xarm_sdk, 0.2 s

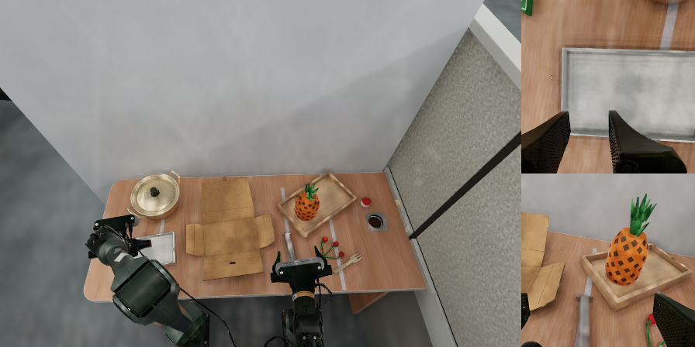R 178 -156 135, 93 0 -36, 6 -98 16, 100. L 214 367 85, 22 13 -97, 22 -97 -8, 32. Camera -122 -37 1001, 56 -2 -83, -3 -100 0
right.set_servo_cartesian([178.4, -155.7, 134.5, 155.6, -66.8, 26.1])
right.set_gripper_position(850)
left.set_servo_cartesian([214.1, 366.5, 85.5, -175.3, -14.1, 11.5])
left.set_gripper_position(274)

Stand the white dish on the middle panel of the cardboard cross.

left.set_servo_cartesian([220.2, 391.0, 77.8, -178.1, -12.2, 11.1])
left.set_gripper_position(269)
